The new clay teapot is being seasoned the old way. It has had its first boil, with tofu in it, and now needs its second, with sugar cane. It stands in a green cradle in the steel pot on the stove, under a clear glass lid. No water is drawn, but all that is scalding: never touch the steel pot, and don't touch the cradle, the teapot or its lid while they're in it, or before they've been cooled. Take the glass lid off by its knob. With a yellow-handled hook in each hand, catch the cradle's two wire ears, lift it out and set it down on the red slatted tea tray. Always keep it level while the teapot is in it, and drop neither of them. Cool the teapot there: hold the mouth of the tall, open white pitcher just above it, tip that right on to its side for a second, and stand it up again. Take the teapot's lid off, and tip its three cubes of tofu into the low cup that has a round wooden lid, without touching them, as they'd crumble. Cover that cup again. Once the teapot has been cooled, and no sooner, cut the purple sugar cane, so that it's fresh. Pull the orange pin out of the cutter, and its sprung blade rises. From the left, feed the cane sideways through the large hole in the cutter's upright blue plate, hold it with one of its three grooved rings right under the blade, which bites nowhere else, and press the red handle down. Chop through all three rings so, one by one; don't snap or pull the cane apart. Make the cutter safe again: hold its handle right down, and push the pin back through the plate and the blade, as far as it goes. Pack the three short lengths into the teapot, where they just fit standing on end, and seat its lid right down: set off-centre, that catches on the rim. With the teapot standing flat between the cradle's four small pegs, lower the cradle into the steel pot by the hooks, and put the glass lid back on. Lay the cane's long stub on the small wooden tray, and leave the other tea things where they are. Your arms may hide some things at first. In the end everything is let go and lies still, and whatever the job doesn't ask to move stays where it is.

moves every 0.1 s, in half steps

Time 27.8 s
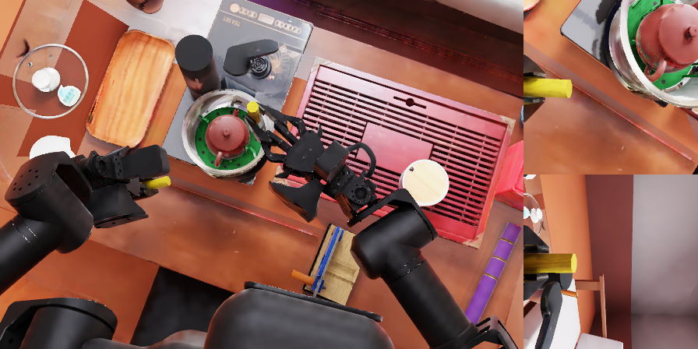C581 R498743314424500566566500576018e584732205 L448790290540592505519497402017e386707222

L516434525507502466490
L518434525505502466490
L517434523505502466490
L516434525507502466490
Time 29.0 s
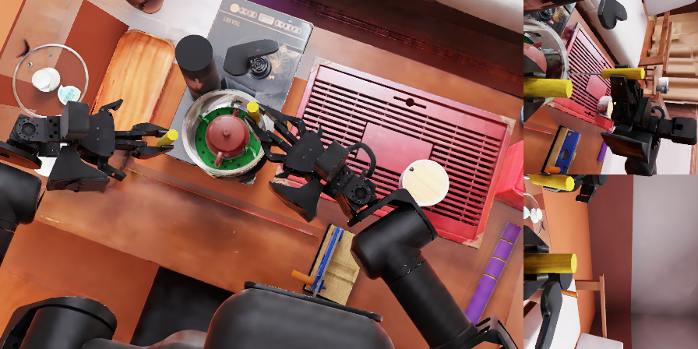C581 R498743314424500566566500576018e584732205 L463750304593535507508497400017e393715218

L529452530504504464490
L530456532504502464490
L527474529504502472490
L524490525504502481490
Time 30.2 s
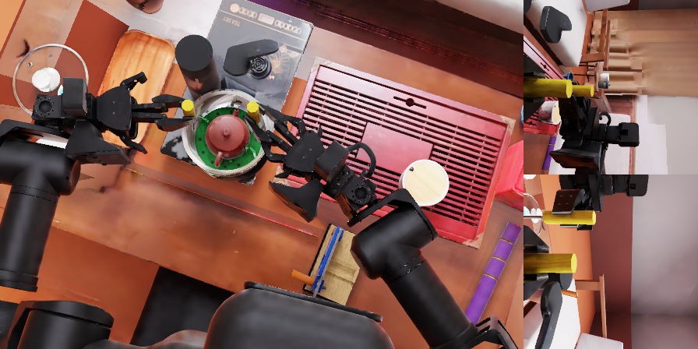C581 R498743314424500566566500576018e584732205 L474743314600502504504500400017e407726228

L505500505
L502500502
hold
hold
R490502484 L502500500
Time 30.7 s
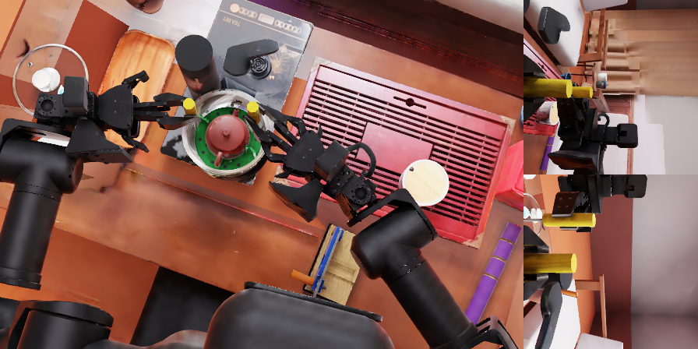C581 R498743314425500566566499575018e584732205 L474743314600501504504500400017e408727229

R478506468 L502504500500504498490
R469508454 L500506500
R469510452 L500506500500504500490
R472512459 L500512498500506500490
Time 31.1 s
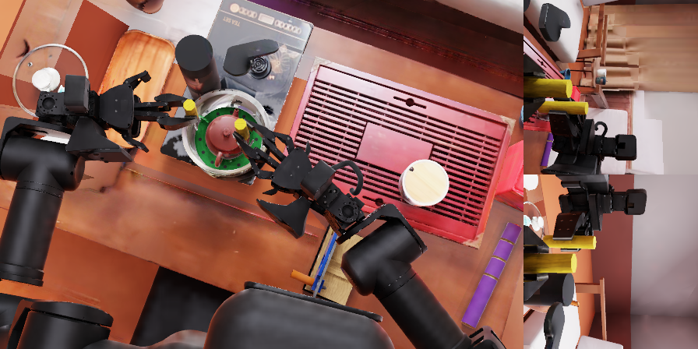C581 R492744306425500566566499575018e583733201 L474744314600500500500500400017e409727231

R478516464 L502518500500508500490
R487528478 L502532502
R493540489 L500540502
R499550496 L500546500
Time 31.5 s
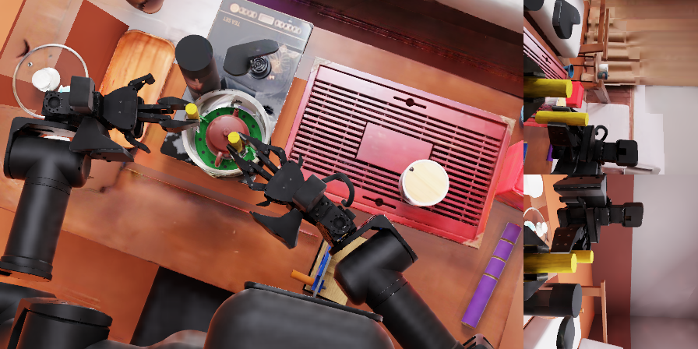C581 R490750303424500565565499576018e581734199 L474750314600500497497500400017e412728234

R500552498 L500548502
R506534507 L505528513
R514514517 L508510525e503494532
R520498526 L508500529e500492535
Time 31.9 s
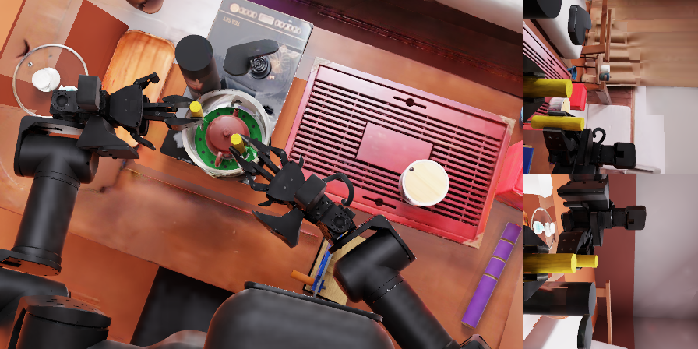C581 R491755304424501565565500576018e579734200 L476755317600499497497500400017e415729238

R521498528 L508502527
R512490518 L506490517
R506478507e519494510 L503480505
R502470502e522492505 L500476500
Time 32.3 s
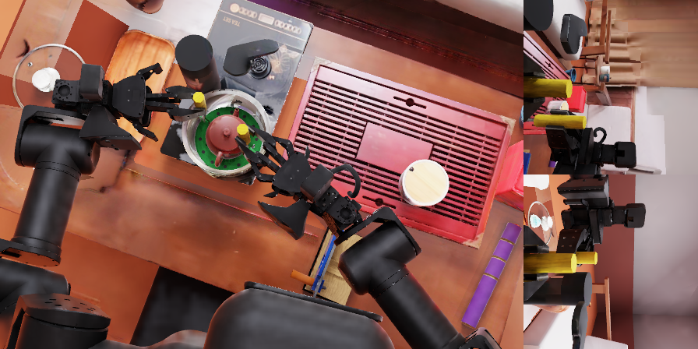C581 R494753308425501566566500575018e581734202 L477753320600500497497500400017e414728241

R500472498 L498474498
R497472497 L495474497
R497474495 L493474495
R499480496 L493484497
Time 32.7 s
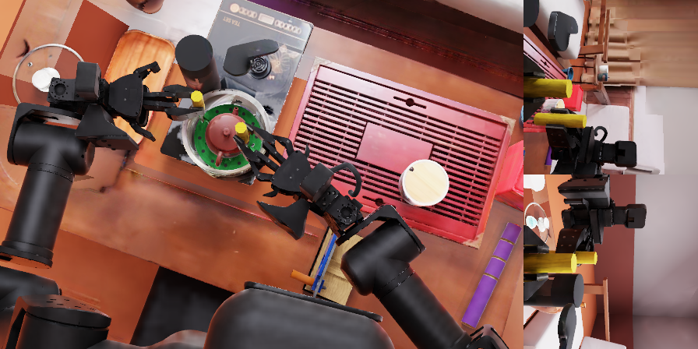C581 R493748307424501565565499576018e583733202 L477748319600500497497499400017e412727239

R500490498 L496494501
L498498502
hold
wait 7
R502488500 L498486500
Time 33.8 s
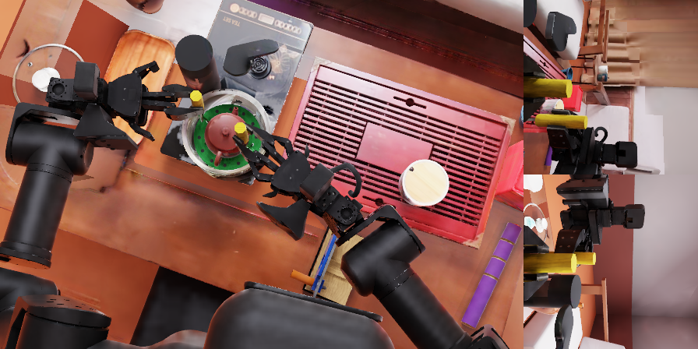C581 R493747307424501565565500576018e584733202 L476747319600500497497499400017e411727239

R502474500 L498472500
R500464502 L500466500
R500464502 L500466500
R500464502 L500466498
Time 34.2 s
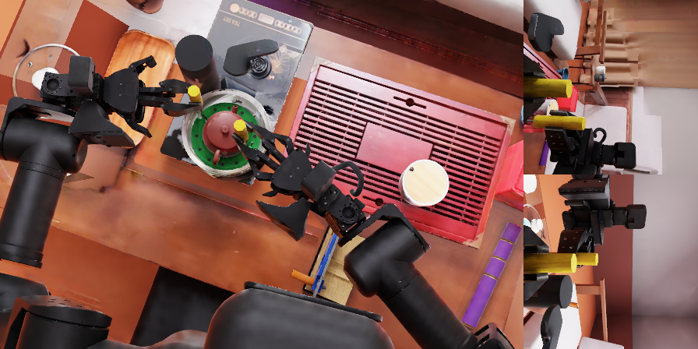C581 R493741306424501565565500576018e586732202 L476741319600500498498499400017e408725238

R500462502 L500466498
R502462502 L500468498
R502462502 L502468500
R503462503 L502466500
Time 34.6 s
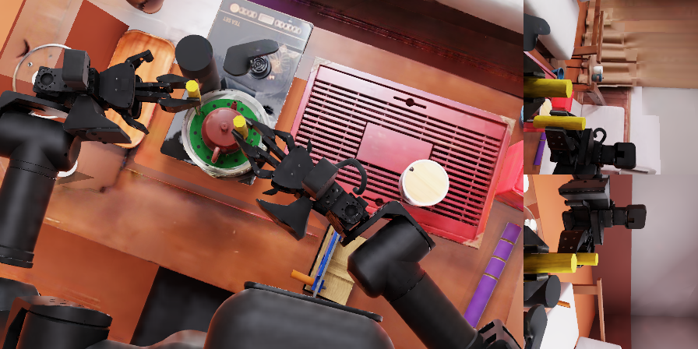C581 R493735306424501565565500576018e588731202 L476734319600500498498499400017e405724237

R505462503 L504466499
R516468500 L516474497
R527478500 L526484496
R541490499 L539494493
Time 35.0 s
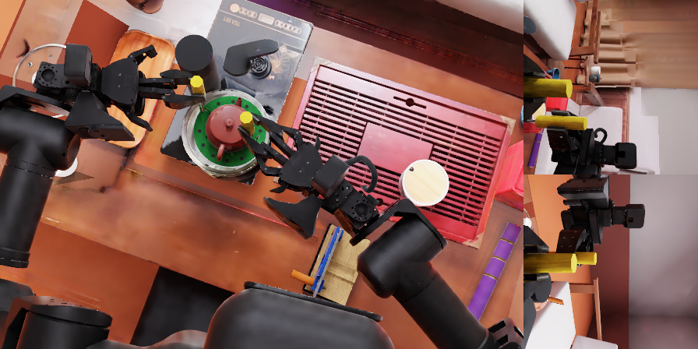C581 R497729306424500565565500576018e591729202 L480729319600500498498500400017e404723237

R550498495 L552500493
R554500496 L556500492
R554500496 L556498492
R554500496 L556498492
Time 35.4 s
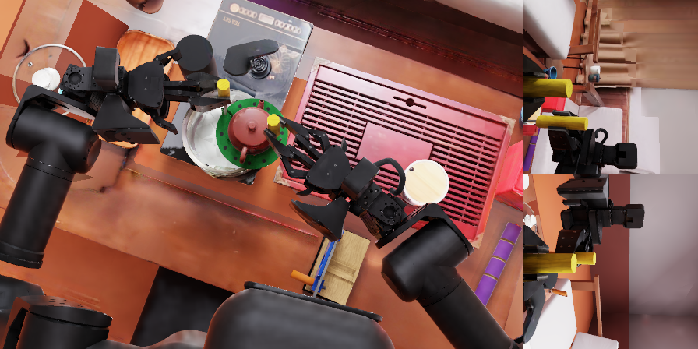C581 R507729305424501565565500576018e598726198 L490729318600500498498499400017e408725237

R554500496 L556498492
R552500496 L556498492
R554500496 L556498494
R554500496 L556500492
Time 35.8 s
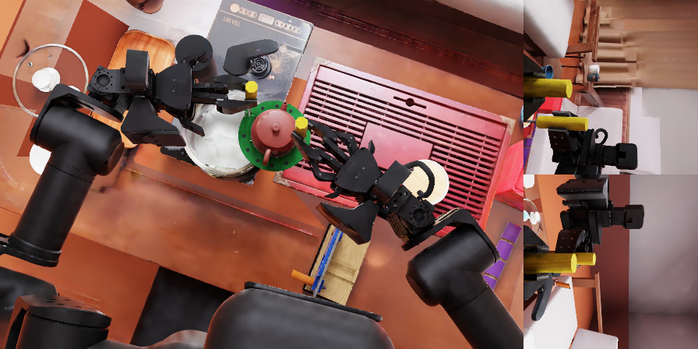C581 R516729304424500565565500576018e603723195 L499729317600500498498499400017e411727239

R554502496 L557500491
R554508496 L556504492
R554512496 L556506492
R552520496 L553514490
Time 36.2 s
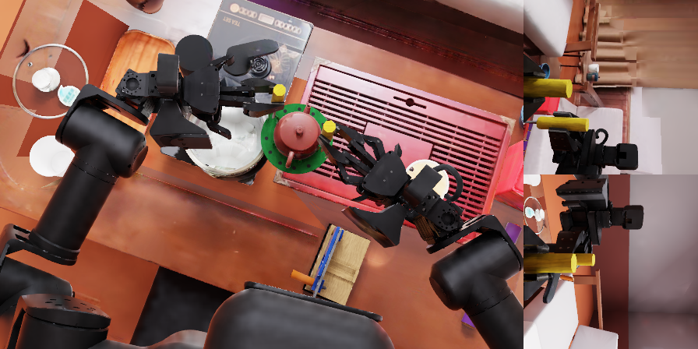C581 R528730303424500565565500576018e608718191 L511731316600500498498500400017e417729240

R551524497 L551520491
R549530497 L549526491
R547534498 L547530491
R544538496 L545534492
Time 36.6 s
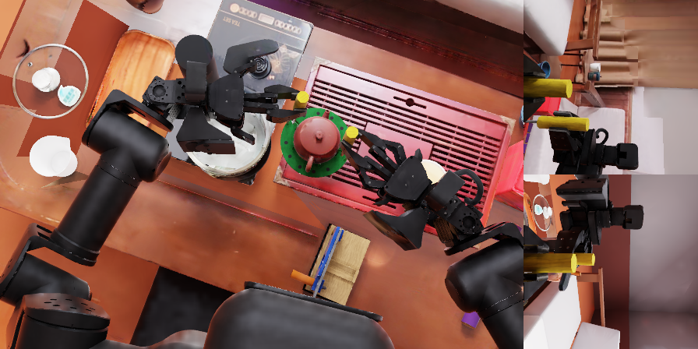C581 R536735302424500565565500576018e609717189 L519735315600500498498500400017e422731241

R542538497 L543534490
R540538497 L541536491
R540538497 L541536493
R538540498 L539536493
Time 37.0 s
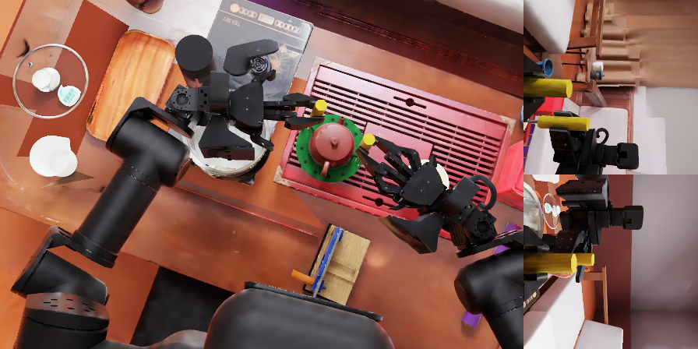C581 R545743300424500565565499576018e609717188 L528744314600500498498500400017e429733241

R536540498 L538534494
R525536501 L525534494
R513534501 L514532497
R505534503 L508532498e502496518
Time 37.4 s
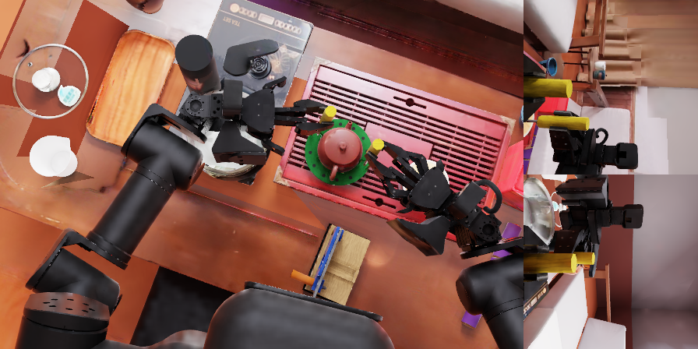C581 R549750300424500565565500576018e606719189 L532750313600500498498499400017e433734242

R503534505 L506530501e500494520
R503532505 L506532499
R504532507 L506532501
R497524495 L504520489
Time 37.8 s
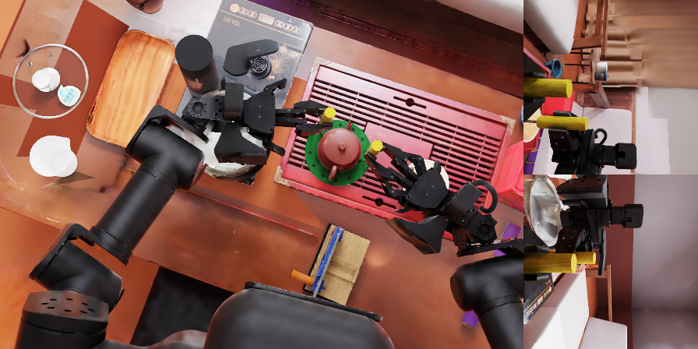C581 R549755301425500566566499575018e603722190 L532756314600499498498500400017e434734244

R488512484 L499510476
R483506477 L495504468e473498490
R482506475 L493506469e471496490
R488486484 L499488476
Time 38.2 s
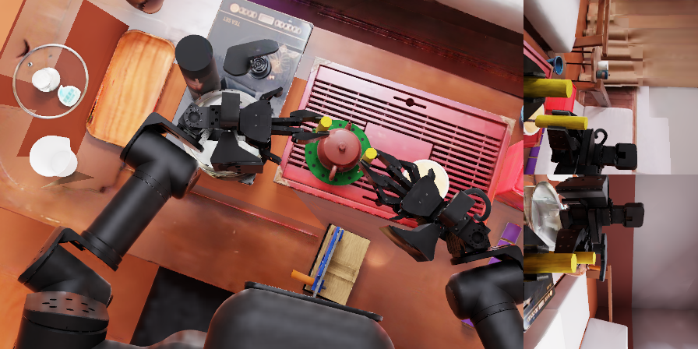C581 R547755297425500566566500575018e604721188 L530756310600500498498500400017e429733242

R494468493 L503468485
R500456498 L503456493
R500456498 L503456495
R500476498 L503474495
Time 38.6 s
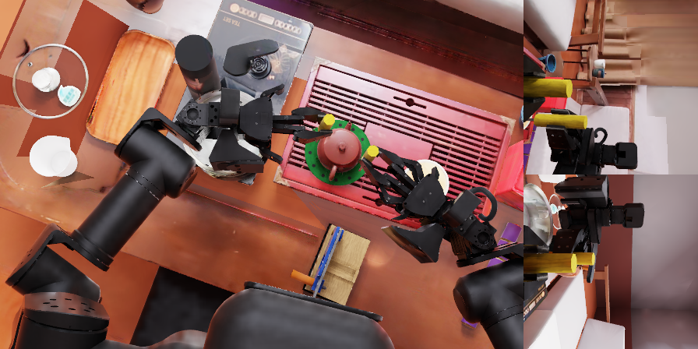C581 R546748297425500566566500575018e608718186 L531748309600500498498500400017e426732242

R500496498 L503494493
R502506498 L501506496
R502506500 L501506496
R500506500 L501504496
R500504500 L501504496
L502504498
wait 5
R502502502497502503490e502498500
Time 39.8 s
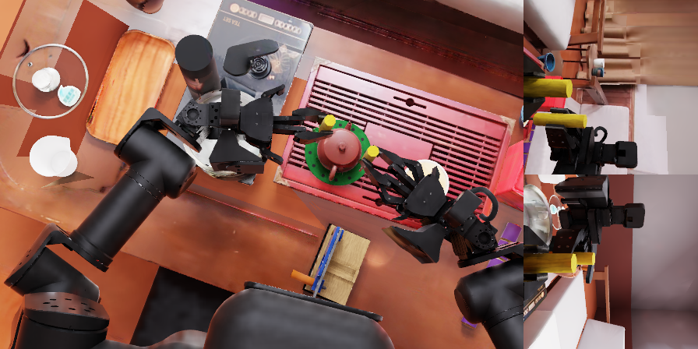C581 R546747297425500566566500575018e608717186 L531747308600500498498500400017e426732241

R512504508491508504490e508492498
R521510514481516508490e518482496
R528518514474522510490e526474496
R530536508463526508490e532466495
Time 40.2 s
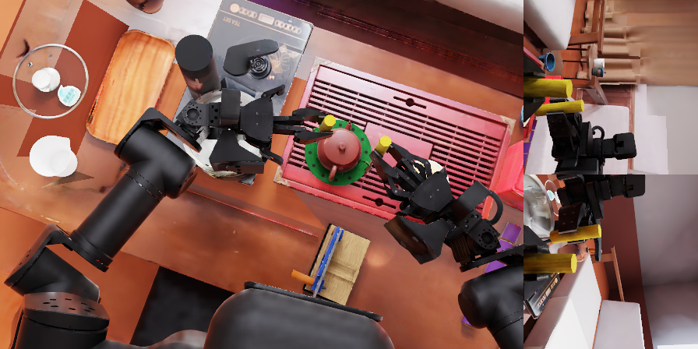C581 R551750300433505574574513566018e611714185 L531747308600500497497500400017e426732241

R534554496455530508490e536458494
R534572476446532506490e538452494
R530590450438530499490e539448493
R526596424435526494490e538444494
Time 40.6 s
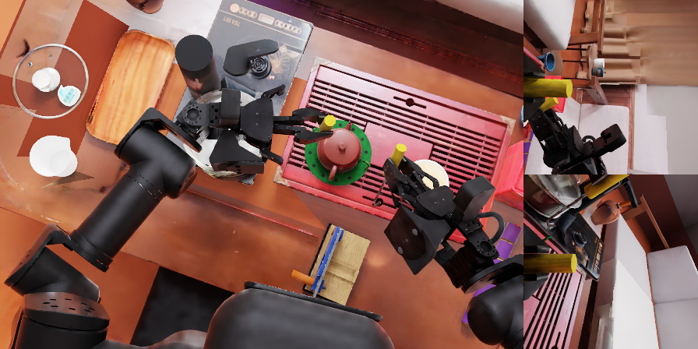C581 R561767295455540580588537530018e619703184 L531747308600500497497500400017e426732241

R525598400434522490490e534444496
R522592378434518488490e530444497
R519580367437514485490e526448498
R515560367445508484490e522454499
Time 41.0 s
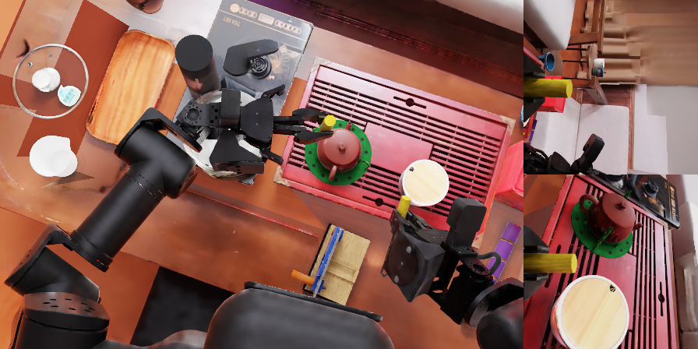C581 R568786271472577558594535499017e625693184 L531747308600500497497500400017e426732241

R510542379454504486490e516460500
R508524406465502489490e513470501
R503512442480500494490e508480500
R500502480494500499490e504492499
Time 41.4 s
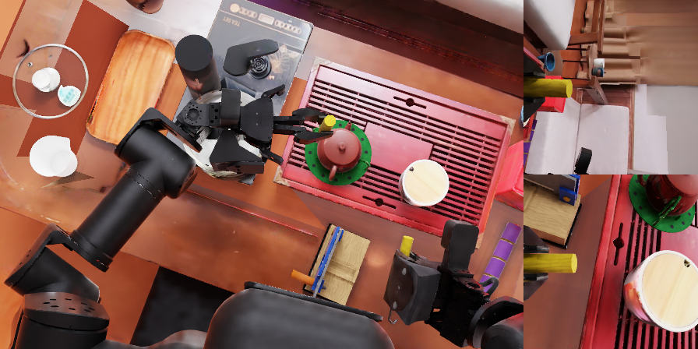C581 R569791255479589540596527491017e628688184 L531747308600500497497500400017e426732241

R497498495
hold
hold
hold
R514516499495504495490e496510501
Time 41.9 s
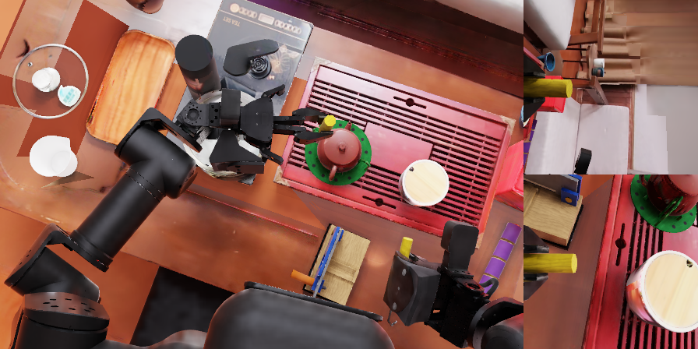C581 R570792254479589539596527490017e627689184 L531747308600500497497500400017e426732241

R548554493480514484490e487536505
R575590487466522475490e474562514
R576596483461524474490e466574522
R556578483464520477490e465568526
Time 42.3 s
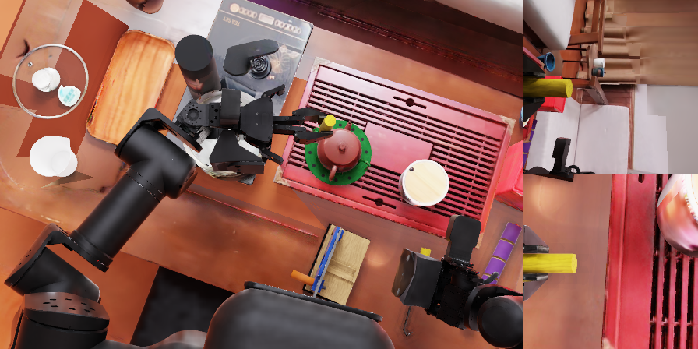C581 R583808249499599517596505472017e623699186 L531747308600500497497500400017e426732241

R528546490475512487490e474548522
R507518503491506496490e488522511
R504504507
R501500504
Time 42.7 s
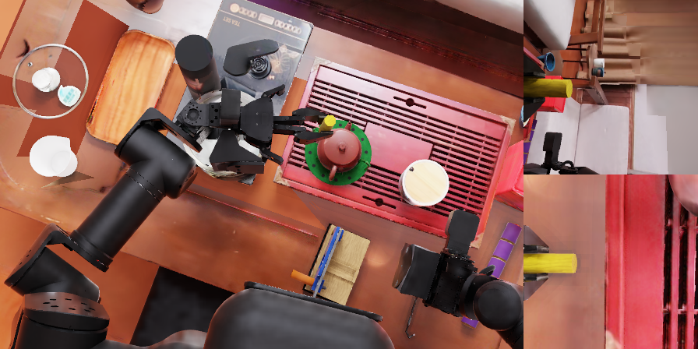C581 R585812248504599510595500468017e620704188 L531747308600500497497500400017e426732241

hold
hold
R500500500500500500530
R500500500500500500530
R500500502500500500524
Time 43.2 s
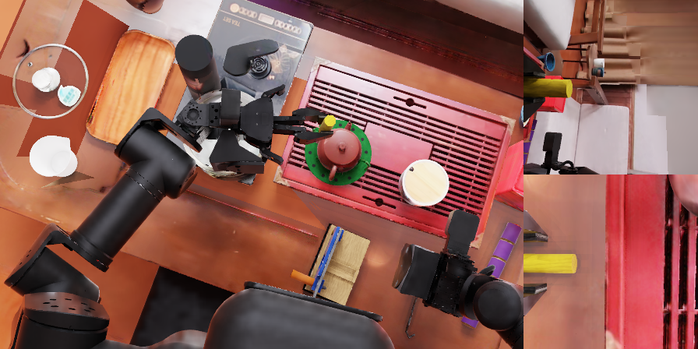C581 R585812248504599510595500468042e620704188 L531747308600500497497500400017e426732241

R500500502500500500507
hold
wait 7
R502478500e507486496
R504432501e525458490
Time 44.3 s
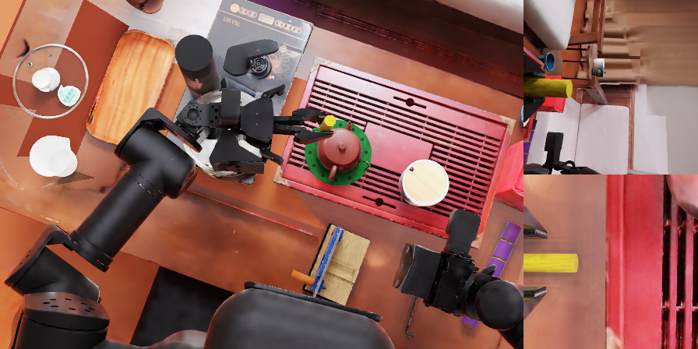C581 R585809248504600509595499468045e621702188 L531747308600500497497500400017e426732241

R501394504e536436486
R497406503e528442490
R496454501e513470495
R500488498
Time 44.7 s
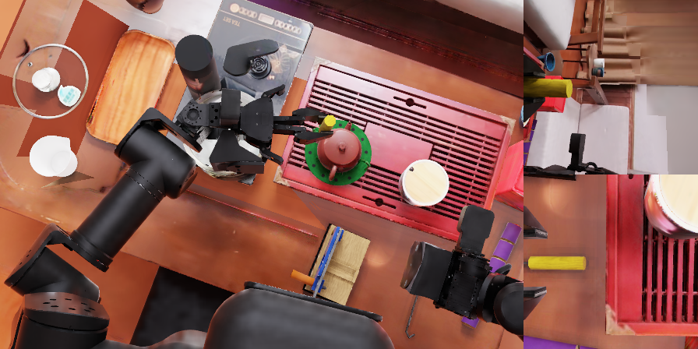C581 R585795249504599509595499468045e626693187 L531747308600500497497500400017e425732241

hold
hold
hold
L487512476500500510490
L473526453499498521490
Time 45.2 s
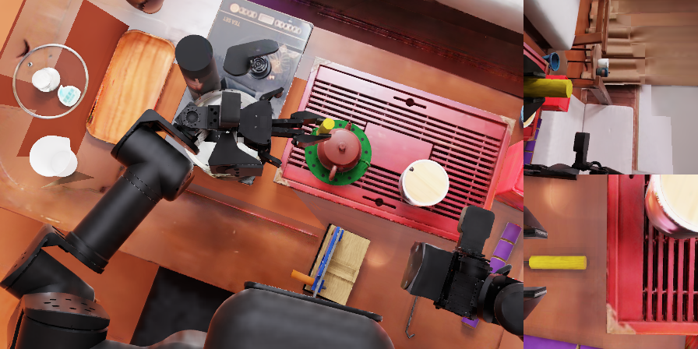C581 R585795248504599509595499468045e626693187 L529749306600505498498500400017e422732240

L466532438497498525490
L467528436497498523490
L468526438497496523490
L481514459499498515490
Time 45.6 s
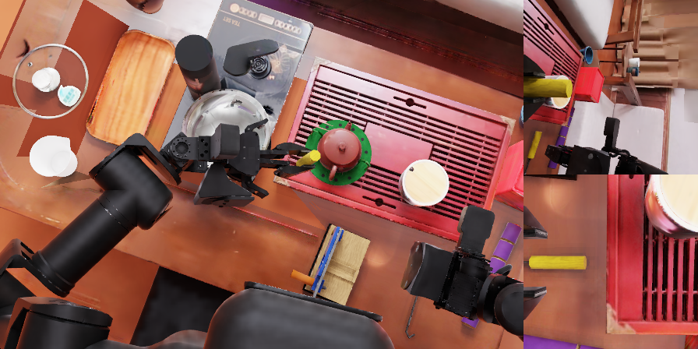C581 R585795248504599510595499468045e626693187 L523755294598522500501497400017e410727232

L477514462499500515490
L464526457499496523490
L460530451497496523490
L458528458497498523490
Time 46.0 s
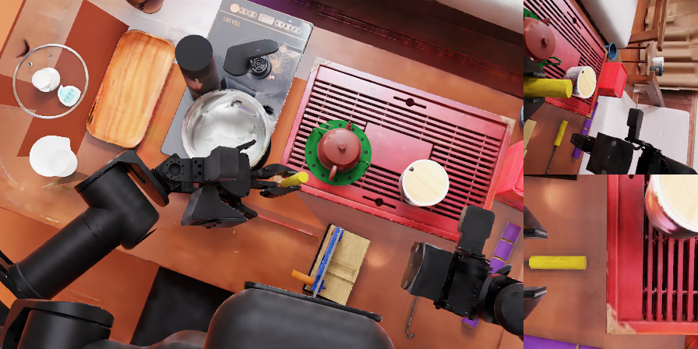C581 R585795248504599510595499468045e626693187 L516761286593536502503496400017e402723228

L449534466498496527490
L453530472499496525490
L452530476497496523490
L443534482497496525490
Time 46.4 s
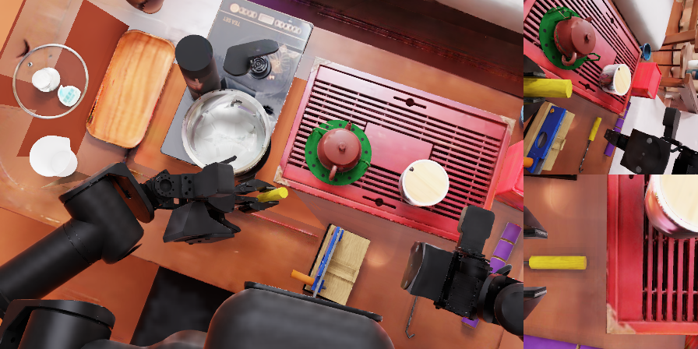C581 R585795248504599510595499468045e626693187 L505768281585553503507495400017e395717226

L446532487497496525490
L447532491497496525490
L441534495499496525490
L439534495499498525490
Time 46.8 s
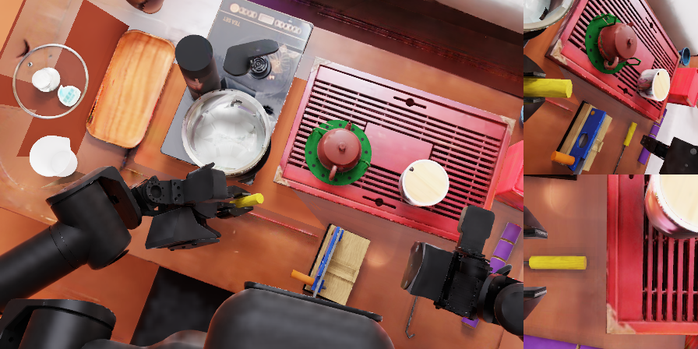C581 R585795248504599510595499468045e626693187 L495775279575566505511495401017e390712226

L440534499497498525490
L439534503497496525490
L438534506499496525490
L436534508499496523490
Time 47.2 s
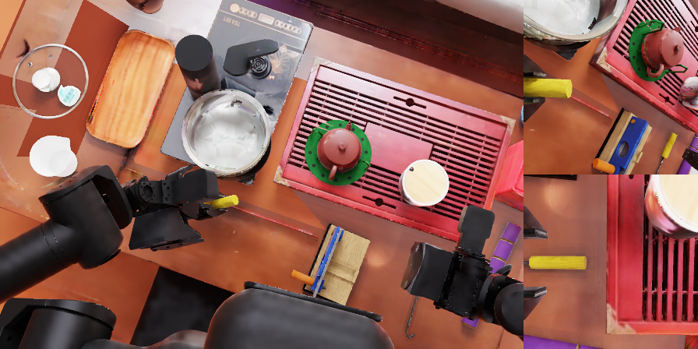C581 R585795248504599510595499468045e626693187 L482782279561579505514495401017e387708228

L436534508497496523490
L435536510497496525490
L461522507500498516490
L460522505500498516490
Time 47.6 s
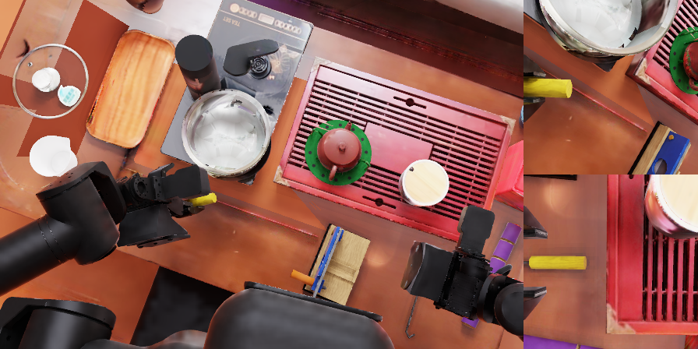C581 R585795248504599510595499468045e626693187 L470789281547588505517496402017e386706230

L446530506499496521490
L435536510497496525490
L459522507497498515490
L461522507499498515490
